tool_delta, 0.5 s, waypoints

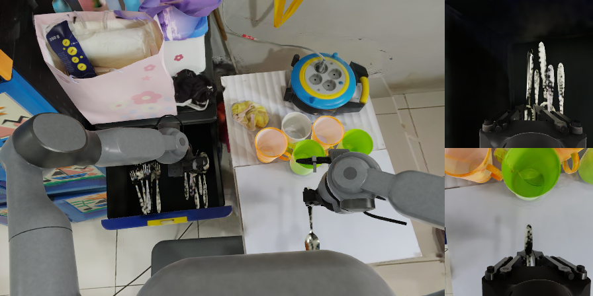R 232 909 194, -4 100 6, 100 4 1, 13. L -80 1133 349, 24 97 1, -97 24 -6, 16. Camera 976, 0 93 36, 100 0 0

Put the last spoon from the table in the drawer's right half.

R475404503498503436487 L500500500500500500501
